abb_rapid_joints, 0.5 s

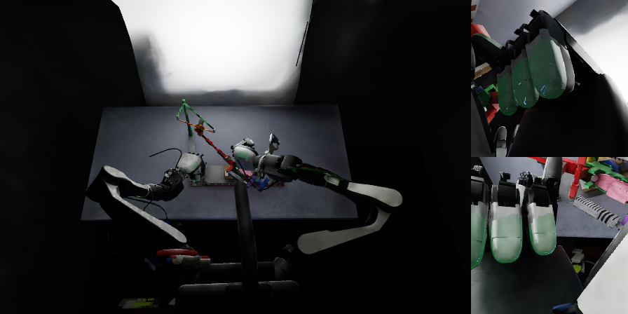R joints -7 -48 31 -9 -24 -118, 399 -80 226, 38 -22 -90, -21 -97 15, 84, tips 25 124 70, 31 14 81, 15 70 -3, 30 67 -19, 44 66 -31. L joints 61 -64 55 -24 -58 61, 387 135 31, 4 -49 -87, 96 -23 17, 0, tips 9 -86 82, 7 -60 84, 16 -80 19, 36 -79 13, 54 -79 7. Camera -132 25 1203, 46 -3 -89, -1 -100 2
T_ROB_R: MoveAbsJ [-6.7,-48.2,30.7,-9.1,-24.2,-118.4], vmax, fine, tool0;
T_ROB_R: g_MoveTo 84.4;
T_ROB_R: Set_thumb [24.7,124.5,70.1];
T_ROB_R: Set_index [30.8,14.3,81.1];
T_ROB_R: Set_middle [14.8,69.7,-3.2];
T_ROB_R: Set_ring [29.8,66.9,-18.8];
T_ROB_R: Set_little [43.9,66.1,-31.5];
T_ROB_L: MoveAbsJ [61.1,-63.7,55.5,-23.5,-57.6,60.8], vmax, fine, tool0;
T_ROB_L: g_MoveTo 0.0;
T_ROB_L: Set_thumb [8.8,-86.0,81.8];
T_ROB_L: Set_index [7.4,-59.7,84.2];
T_ROB_L: Set_middle [16.0,-79.5,19.4];
T_ROB_L: Set_ring [36.0,-78.9,13.2];
T_ROB_L: Set_little [54.0,-79.4,7.2];

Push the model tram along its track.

T_ROB_R: g_MoveTo 88.8;
T_ROB_R: Set_thumb [24.7,124.2,70.2];
T_ROB_R: Set_index [30.9,14.7,81.1];
T_ROB_L: MoveAbsJ [59.1,-65.9,54.0,-25.5,-57.5,63.8], vmax, fine, tool0;
T_ROB_L: Set_ring [35.9,-78.9,13.2];
